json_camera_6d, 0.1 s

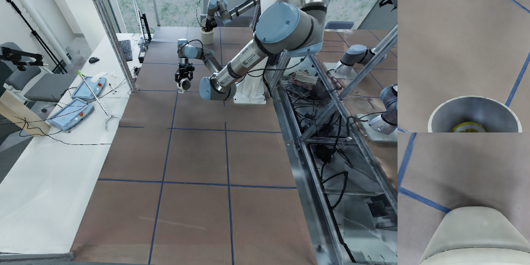R 95 -1079 1854, -10 35 93, -92 33 -23, 4. L -114 -375 1358, -2 80 60, -86 30 -42, 81. Camera 1023, 0 -57 -82
{"right": {"position": [0.095, -1.079, 1.854], "rotation": [0.389, 0.875, -0.289, -0.915, 0.332, -0.227], "gripper": 0.004}, "left": {"position": [-0.114, -0.375, 1.358], "rotation": [0.517, 0.523, -0.677, -0.856, 0.300, -0.422], "gripper": 0.081}}

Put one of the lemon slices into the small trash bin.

{"right": {"position": [0.094, -1.077, 1.860], "rotation": [0.389, 0.876, -0.286, -0.916, 0.333, -0.226], "gripper": 0.019}, "left": {"position": [-0.119, -0.377, 1.364], "rotation": [0.256, 0.603, -0.755, -0.961, 0.073, -0.267], "gripper": 0.040}}
